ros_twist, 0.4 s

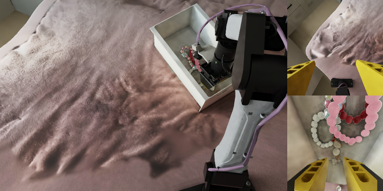R 313 -369 43, 7 -3 -100, 27 -96 5, 34. L 273 275 321, 49 2 -87, 0 -100 -2, 94. Camera -130 5 706, 56 -18 -81, -29 -96 1

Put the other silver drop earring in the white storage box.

right_twist: {linear: {x: -0.088, y: 0.005, z: 0.178}, angular: {x: 0.07, y: -0.03, z: -0.07}}
right_gripper: {position: 0.034}
left_twist: {linear: {x: 0.000, y: 0.000, z: 0.000}, angular: {x: 0.00, y: 0.00, z: 0.00}}
left_gripper: {position: 0.094}
